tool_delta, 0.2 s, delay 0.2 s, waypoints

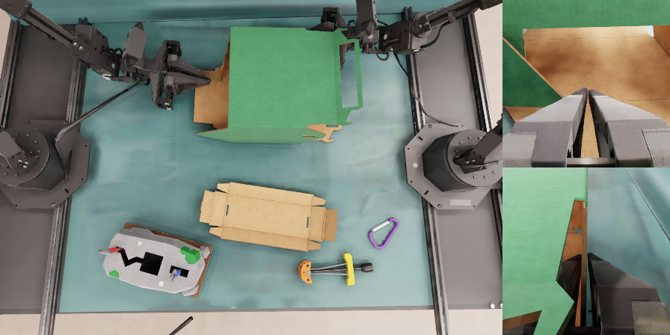R 121 609 415, -100 9 0, 0 -2 100, 2. L -96 622 328, 99 8 -10, -10 -1 -100, 0. Camera 681, 2 98 19, 100 -2 0

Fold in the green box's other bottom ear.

R501500500500500499498 L498562486498500500500
